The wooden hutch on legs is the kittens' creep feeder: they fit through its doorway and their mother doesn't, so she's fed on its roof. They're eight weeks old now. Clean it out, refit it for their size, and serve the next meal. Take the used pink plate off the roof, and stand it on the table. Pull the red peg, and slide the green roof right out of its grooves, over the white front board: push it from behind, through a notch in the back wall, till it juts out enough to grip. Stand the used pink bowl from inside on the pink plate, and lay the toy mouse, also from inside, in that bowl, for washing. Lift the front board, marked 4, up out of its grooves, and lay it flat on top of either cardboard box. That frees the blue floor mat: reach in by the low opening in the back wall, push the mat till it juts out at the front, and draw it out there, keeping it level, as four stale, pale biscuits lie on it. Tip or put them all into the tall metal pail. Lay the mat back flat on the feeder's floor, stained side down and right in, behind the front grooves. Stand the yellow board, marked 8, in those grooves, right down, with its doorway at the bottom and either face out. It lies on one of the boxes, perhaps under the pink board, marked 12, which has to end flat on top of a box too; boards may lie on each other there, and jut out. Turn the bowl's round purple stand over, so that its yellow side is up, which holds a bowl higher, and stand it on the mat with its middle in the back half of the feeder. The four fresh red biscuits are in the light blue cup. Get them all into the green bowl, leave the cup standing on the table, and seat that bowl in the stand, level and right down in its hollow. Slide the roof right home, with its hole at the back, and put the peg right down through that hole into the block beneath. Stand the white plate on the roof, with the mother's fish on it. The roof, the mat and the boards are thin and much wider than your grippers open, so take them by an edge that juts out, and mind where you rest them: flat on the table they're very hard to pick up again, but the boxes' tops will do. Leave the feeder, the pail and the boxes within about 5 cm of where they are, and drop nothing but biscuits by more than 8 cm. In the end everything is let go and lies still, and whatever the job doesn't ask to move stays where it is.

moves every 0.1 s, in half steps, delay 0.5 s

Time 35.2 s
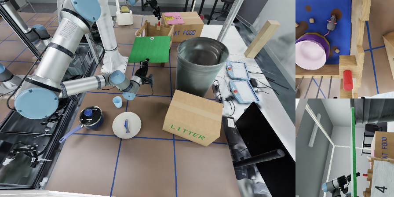C555 R502651439535484592517598511005 L533657602547586483534500594036

R598490295509526511495
R596500295511528511495
R596508295511530511495
R596516295513530510495
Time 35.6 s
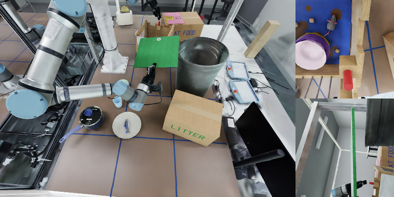C555 R514643416536480591520597514005 L533657602547586483534500594036

R598522295513530510495
R601530297513530510495
R601540299511530511495
R603554304507530511495
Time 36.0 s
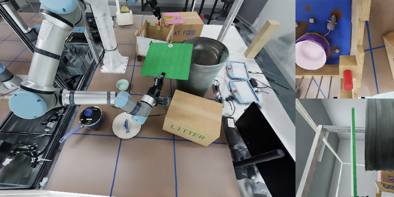C555 R526641392546478586517597515005 L533657602547586483534500594036

R606564310501530512495
R611580317495530513495
R614590325491530513495
R615604333486530516495
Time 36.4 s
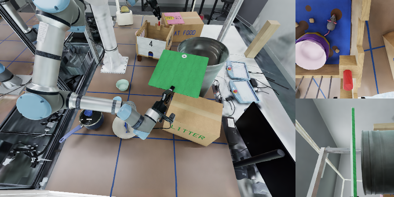C555 R538644367557477578515597518005 L533657602547586483534500594036

R614614339484530516495
R611626348480530519495
R608636356478528519495
R590638380478526519495
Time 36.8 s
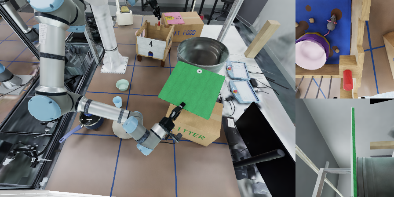C555 R551652344568479570512598518005 L533657602547586483534501594036

R575638402480522517495
R548624434485516512495
R527614460491510507495
R514594480495506505495
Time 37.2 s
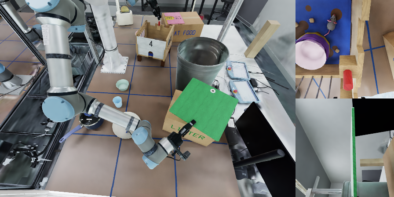C555 R565665324578488562507599510005 L533657602547586483534501594036

R507576491
R502552498
R502532502
R500518504500500500523
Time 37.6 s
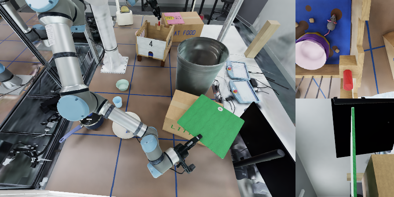C555 R574681311584498555501600502005 L533657602547586483534501594036

R500510504500498500523
R500506504500498500523
R500504504500498500523
R500502504500500500513
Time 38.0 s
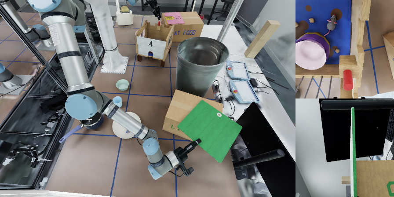C555 R575691309585500553500600500005 L533657602547586483534501594036

R500502504
R500502504
R500502504
R498504504
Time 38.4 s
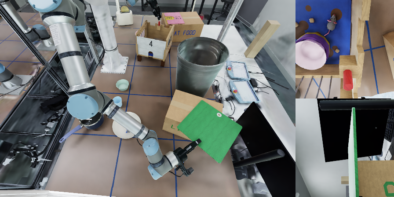C555 R575692309585500553500600500022 L533657602547586483534501594036

R498502502
hold
hold
hold
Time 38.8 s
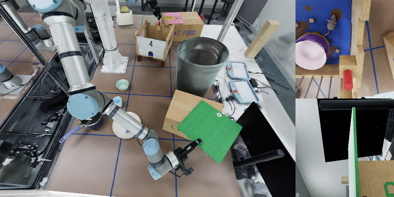C555 R575692309585500553500600500028 L533657602547586483534501594036

L494500487504506502488
L489500473506510503488
L475504441515522506488
L461510412521532508490
L447534379532546512500
L436556357538556516500
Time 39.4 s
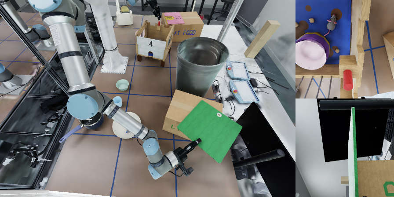C555 R575692309585500553499600500029 L533657602547586483534500594036

L431588347545562519500
L429614345547566523500
L434638355549566524500
L439654364551566524500
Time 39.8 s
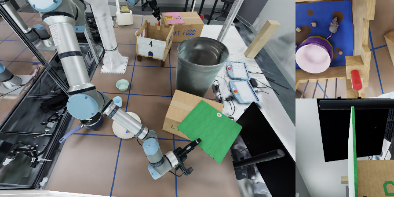C555 R575693309585500553499600500029 L530657596544588484541496591024

L450654389547562523500
L461652410545556521500
L474626437536546518500
L485604458530536515500
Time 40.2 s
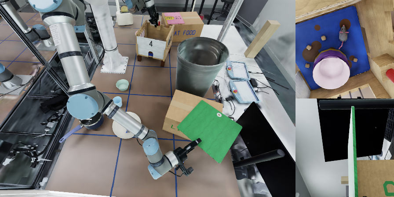C555 R575693309585500553500600500029 L523667579534593490562485577024

L491570475519524510500
L494542485513514507500
L497522492506508503500
L497512494
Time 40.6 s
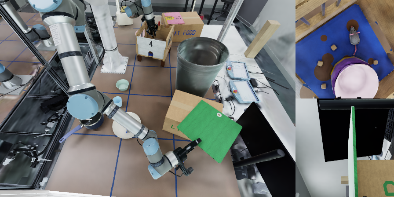C555 R575693309585500553500600500029 L517685565524597502581479555024

L498506496
L498504498
hold
hold
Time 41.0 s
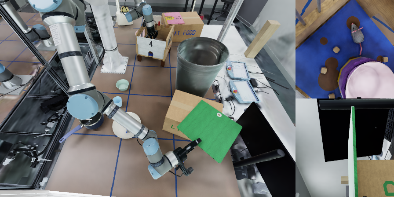C555 R575693309585500553500600500029 L516694561520598508588478543024

hold
L502516500
L504530502
L509554505
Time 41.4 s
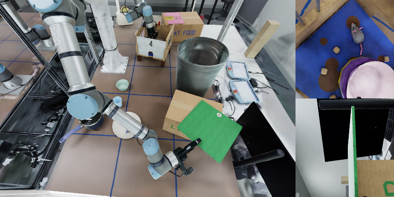C555 R575693309585500553500600500029 L516695561520598509588478542024

L513572507
L513576509
L513574509
L509554507500500500476
L507536505500500500476
L504520503500500500476
L502510502
